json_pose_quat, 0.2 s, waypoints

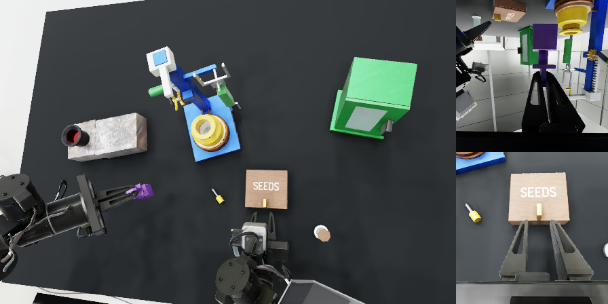R 279 -113 58, 82 1 -57, 0 -100 -1, 25. L 317 129 174, 39 -79 -47, 90 44 2, 5. Camera 302 -190 703, 17 24 -96, 5 -97 -23
{"right": {"position": [0.279, -0.113, 0.058], "rotation": [0.005, -0.886, 0.001, -0.464], "gripper": 0.025}, "left": {"position": [0.317, 0.129, 0.174], "rotation": [0.442, 0.458, 0.723, -0.268], "gripper": 0.005}}

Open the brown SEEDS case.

{"right": {"position": [0.290, -0.114, 0.051], "rotation": [0.002, -0.886, 0.002, -0.464], "gripper": 0.022}, "left": {"position": [0.316, 0.130, 0.174], "rotation": [0.441, 0.458, 0.723, -0.268], "gripper": 0.000}}
